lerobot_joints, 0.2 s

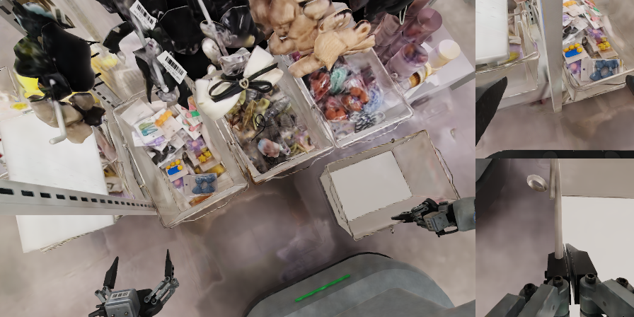R joints -123 44 46 100 -17 27 -45, 90 -318 133, 15 55 -82, 99 -6 14, 3. L joints 120 -71 -72 -135 -25 29 32, 307 336 388, 79 -21 -57, -27 -96 -2, 101. Camera 301 132 950, 19 -10 -98, -41 -91 1
{"right_j1.pos": -122.5, "right_j2.pos": 44.4, "right_j3.pos": 45.8, "right_j4.pos": 99.9, "right_j5.pos": -16.9, "right_j6.pos": 27.5, "right_j7.pos": -45.3, "right_grip.pos": 3, "left_j1.pos": 119.5, "left_j2.pos": -71.2, "left_j3.pos": -72.0, "left_j4.pos": -135.0, "left_j5.pos": -24.6, "left_j6.pos": 29.2, "left_j7.pos": 32.5, "left_grip.pos": 100}

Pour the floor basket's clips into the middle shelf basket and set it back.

{"right_j1.pos": -122.5, "right_j2.pos": 44.1, "right_j3.pos": 45.8, "right_j4.pos": 99.9, "right_j5.pos": -16.5, "right_j6.pos": 27.2, "right_j7.pos": -45.6, "right_grip.pos": 31, "left_j1.pos": 119.5, "left_j2.pos": -71.2, "left_j3.pos": -72.0, "left_j4.pos": -135.0, "left_j5.pos": -24.6, "left_j6.pos": 29.2, "left_j7.pos": 32.5, "left_grip.pos": 100}
